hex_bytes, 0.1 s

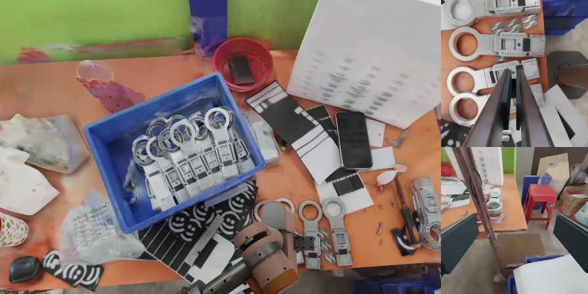R 568 722 -105, 1 36 93, 100 -2 -1, 78. L 159 785 30, 40 92 -1, -1 -1 -100, 4. Camera 848, 0 95 32, 100 0 0

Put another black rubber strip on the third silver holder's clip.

8008008008008008000008D77A98637E6830820FFF
